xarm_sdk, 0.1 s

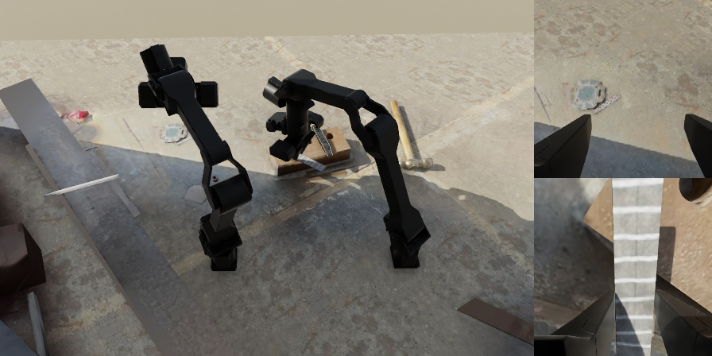R 292 31 91, -2 -3 -100, 81 -59 0, 21. L 301 324 297, 76 -1 -66, -1 -100 0, 58. Camera -685 114 1097, 66 0 -75, -1 -100 -1
right.set_servo_cartesian([291.9, 30.9, 91.4, 179.9, 2.4, 54.0])
right.set_gripper_position(207)
left.set_servo_cartesian([300.6, 324.1, 297.4, 179.7, -49.0, -0.4])
left.set_gripper_position(577)

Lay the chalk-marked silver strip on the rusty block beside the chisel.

right.set_servo_cartesian([327.1, 28.5, 95.5, 179.9, 2.3, 35.3])
right.set_gripper_position(0)
left.set_servo_cartesian([300.6, 324.1, 297.2, 179.7, -49.0, -0.4])
left.set_gripper_position(595)
